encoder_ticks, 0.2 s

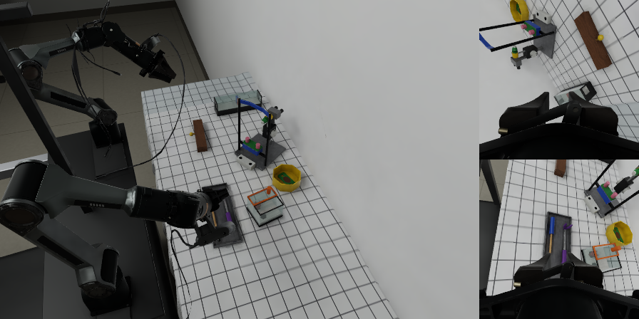R joints -7 73 -43 47 58 51, 260 -191 156, 27 58 -77, 94 0 33, 23. L joints 22 48 -41 -40 54 -16, 246 289 244, 71 -21 -67, -51 50 -70, 24. Camera 199 -694 836, 20 67 -72, 96 -28 0
1973,2879,1558,2588,2711,2625,23,2296,2594,1576,1592,2668,1864,24

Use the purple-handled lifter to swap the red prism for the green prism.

1977,2595,1676,2534,2683,2634,24,2296,2594,1576,1592,2668,1864,24
